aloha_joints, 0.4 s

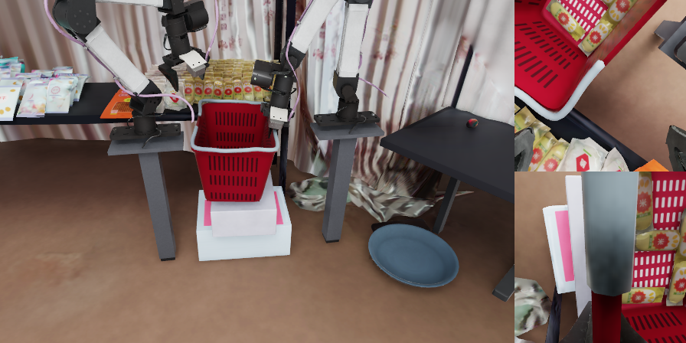R joints 80 89 28 -17 -9 -94, 15 -71 -3, -12 23 -97, 11 97 22, 6. L joints -54 57 48 -72 0 92, 99 175 154, 9 -12 -99, -56 82 -15, 90. Camera -1004 128 518, 83 -13 -54, -15 -99 0
[-0.942, 1.002, 0.845, -1.256, -0.003, 1.601, 1.00, 1.388, 1.549, 0.494, -0.305, -0.159, -1.633, 0.06]

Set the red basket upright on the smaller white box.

[-0.942, 1.002, 0.845, -1.256, -0.003, 1.601, 1.00, 1.373, 1.723, 0.437, -0.135, -0.142, -1.667, 0.00]
